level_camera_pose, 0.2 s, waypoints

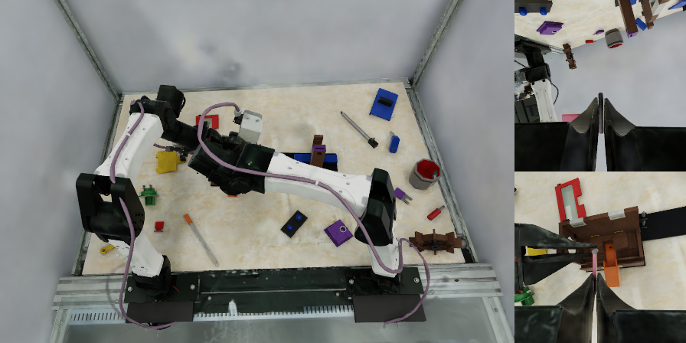R -90 702 470, -3 48 88, 95 30 -13, 3. L -111 735 511, 71 70 7, 17 -27 95, 4. Camera 963, -3 86 51, 100 4 0
R477676368497548588595530487003 L472684378571570507517473595004

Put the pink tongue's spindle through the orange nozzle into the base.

R477676367496549587595530487000 L473683377572569507517473595000
